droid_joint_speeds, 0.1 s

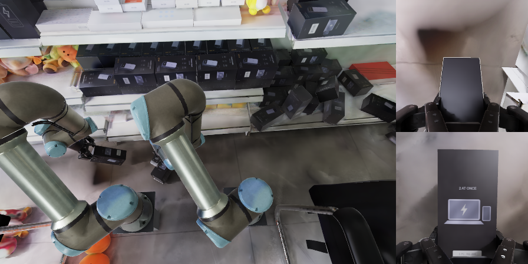R joints 124 -36 122 -177 -91 65, 315 136 100, 0 0 -100, 51 86 0, 75. L joints 124 -47 116 -147 -109 124, 360 526 181, 0 -38 -92, 100 4 -2, 57. Camera -156 -36 1267, 49 -2 -87, -5 -100 -1

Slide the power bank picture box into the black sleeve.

[0.10, 0.01, -0.14, 0.12, 0.01, 0.80, 0.16, 0.14, 0.22, -0.24, 0.31, -0.20, 0.31, 0.48]
